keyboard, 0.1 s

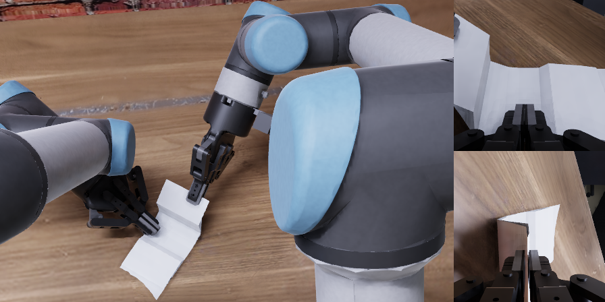R -45 817 503, -39 63 -67, -32 -78 -54, 4. L -127 866 473, 72 54 -43, -51 0 -86, 1. Camera 888, 0 81 58, 100 0 0

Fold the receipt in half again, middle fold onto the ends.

R> x4 L> x1
